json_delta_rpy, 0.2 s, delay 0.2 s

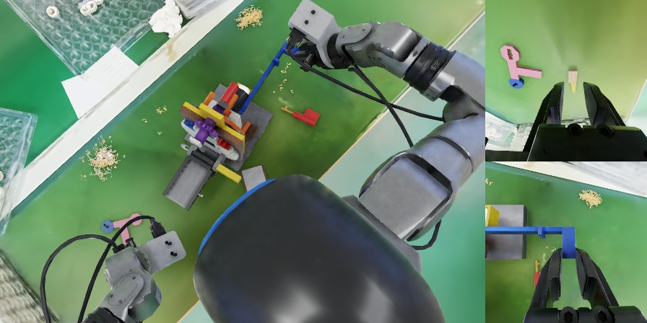R 256 -293 113, 57 13 -81, 23 -97 1, 16. L 179 198 46, 5 18 -98, -96 27 0, 25. Camera 91 14 765, 14 -13 -98, -69 -72 0

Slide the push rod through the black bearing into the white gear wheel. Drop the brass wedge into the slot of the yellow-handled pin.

{"right": {"grip": 0.00}, "left": {"position": {"x": 0.0, "y": 2.2, "z": -10.1}, "grip": 0.32}}
